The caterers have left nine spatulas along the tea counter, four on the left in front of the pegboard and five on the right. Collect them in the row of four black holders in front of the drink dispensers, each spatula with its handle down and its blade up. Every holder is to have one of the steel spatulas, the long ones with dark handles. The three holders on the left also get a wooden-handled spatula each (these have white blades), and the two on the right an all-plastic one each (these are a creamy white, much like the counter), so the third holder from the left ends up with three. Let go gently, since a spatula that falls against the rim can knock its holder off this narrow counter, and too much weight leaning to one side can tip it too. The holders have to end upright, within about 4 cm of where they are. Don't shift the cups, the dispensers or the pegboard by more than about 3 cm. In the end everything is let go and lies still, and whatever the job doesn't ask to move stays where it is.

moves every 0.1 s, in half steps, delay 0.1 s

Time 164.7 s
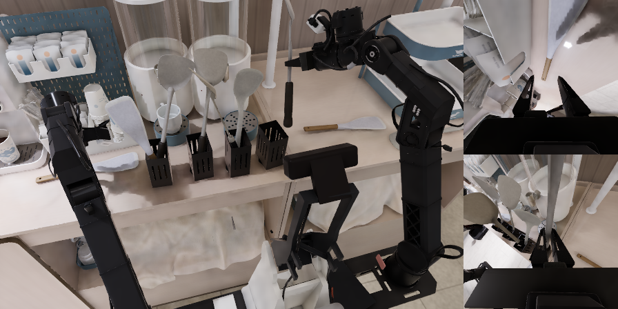C548 R535616439428546553568528568011 L385670403462587531532544416042

R461480489495502518490 L491556517489504499500
R479480492501500510490 L492536509495500497500
R488482495506500505490 L495514504
R496486499 L498494501
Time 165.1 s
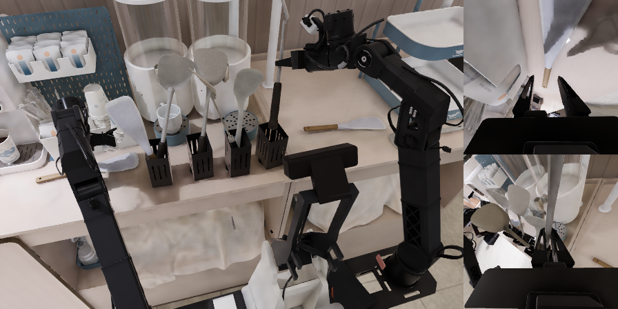C548 R529615438426542552566537565011 L384680406462589525528537411042

R495486497 L497488503
R495486497 L497492503
R495486497 L497496503
R499488496
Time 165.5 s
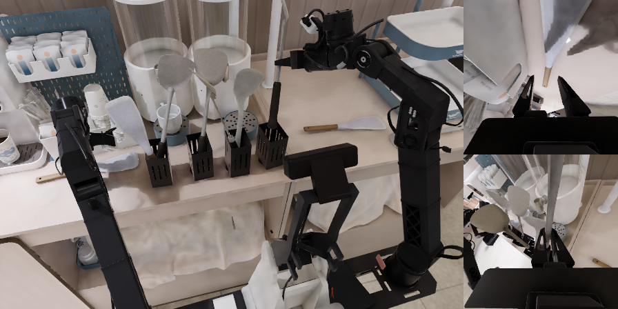C548 R529615438425541552566537565011 L384679406462589526528538412042

R499492498
R500494500
hold
hold
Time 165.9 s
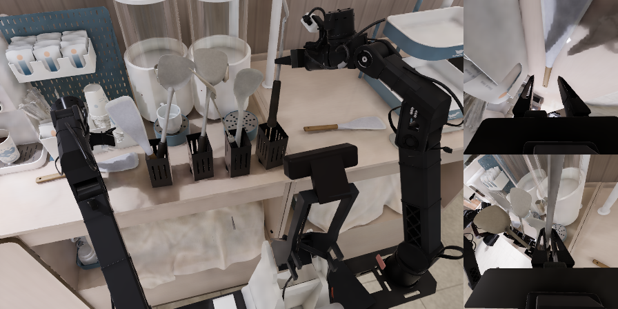C548 R529613437425540553566536566011 L384679406462589526528538412043

hold
hold
hold
hold
hold
